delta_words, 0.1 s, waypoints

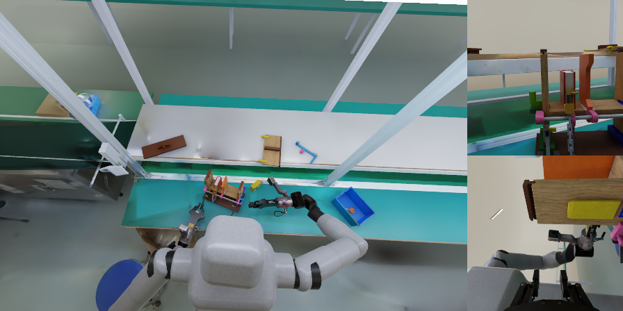R 111 998 269, -99 -11 -12, -11 99 -3, 28. L -169 1119 295, 36 -2 93, 93 0 -36, 14. Camera 1196, 1 87 49, 100 -2 0

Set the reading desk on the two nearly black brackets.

R left 5 down 1 away 10 tipaway 9 cw 8 tipleft 1 open 1 L right 0 tipaway 0 close 1
